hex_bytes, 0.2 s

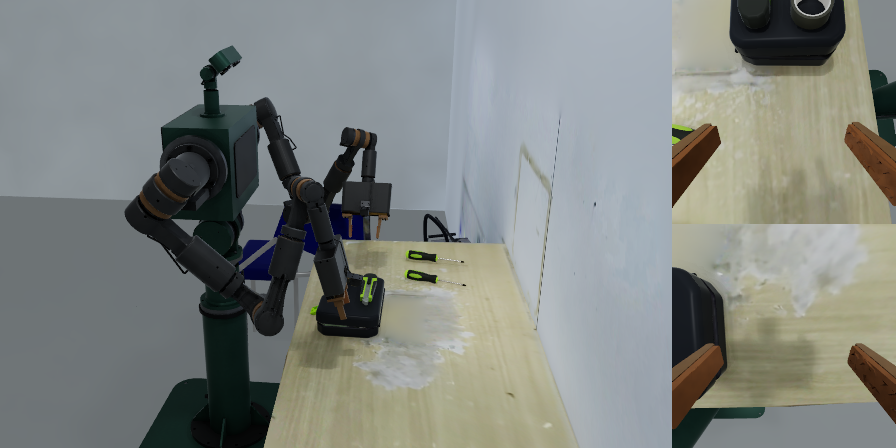R 18 712 1408, 25 97 -3, -11 0 -99, 71. L 82 707 1859, -8 87 -49, -99 -1 14, 72. Camera 848, 0 34 94, 100 0 0

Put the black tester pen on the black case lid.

done
